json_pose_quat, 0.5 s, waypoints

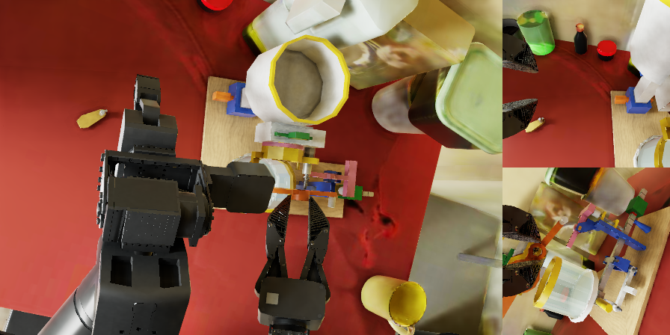R 427 4 196, 92 -1 -40, -17 89 -42, 24. L 493 244 162, 52 3 -86, -84 -19 -51, 35. Camera 366 336 868, 12 -35 -93, 28 -89 37
{"right": {"position": [0.427, 0.004, 0.196], "rotation": [0.530, -0.191, 0.815, -0.133], "gripper": 0.024}, "left": {"position": [0.493, 0.244, 0.162], "rotation": [0.184, -0.746, 0.609, -0.197], "gripper": 0.035}}

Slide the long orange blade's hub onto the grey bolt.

{"right": {"position": [0.435, 0.002, 0.200], "rotation": [0.533, -0.187, 0.814, -0.136], "gripper": 0.000}}
